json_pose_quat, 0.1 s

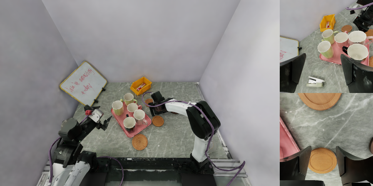R 360 -107 31, 47 14 -87, 31 -95 2, 62. L 219 219 268, 86 -50 -8, -50 -80 -34, 87. Camera -120 8 816, 66 2 -75, 1 -100 -1
{"right": {"position": [0.360, -0.107, 0.031], "rotation": [0.032, -0.956, -0.154, -0.249], "gripper": 0.062}, "left": {"position": [0.219, 0.219, 0.268], "rotation": [0.062, 0.667, -0.312, 0.674], "gripper": 0.087}}

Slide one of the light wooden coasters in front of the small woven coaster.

{"right": {"position": [0.360, -0.102, 0.026], "rotation": [0.037, -0.953, -0.148, -0.261], "gripper": 0.061}, "left": {"rotation": [0.063, 0.667, -0.312, 0.674]}}
